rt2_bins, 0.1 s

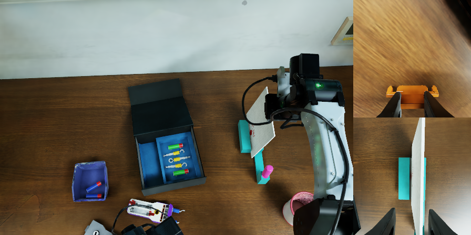R 450 -280 224, 35 6 -93, -5 -99 -9, 30. L 107 80 32, -1 1 -100, -73 69 1, 19. Camera 60 -7 941, 47 0 -88, -3 -100 -1

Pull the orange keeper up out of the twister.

0 128 128 128 128 128 128 180 128 128 128 128 128 128 234
